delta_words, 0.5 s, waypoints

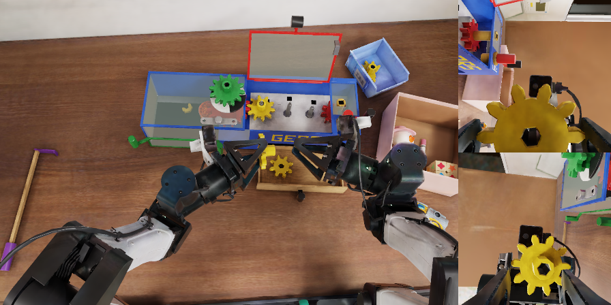R 125 673 280, -91 4 42, 7 100 6, 38. L 49 684 276, 82 3 57, 1 -100 3, 69. Camera 885, -1 93 37, 100 1 0

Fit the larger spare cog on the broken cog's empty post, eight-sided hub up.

R left 13 down 8 tipnear 5 ccw 1 tipleft 4 close 1 L up 3 tipaway 1 close 13
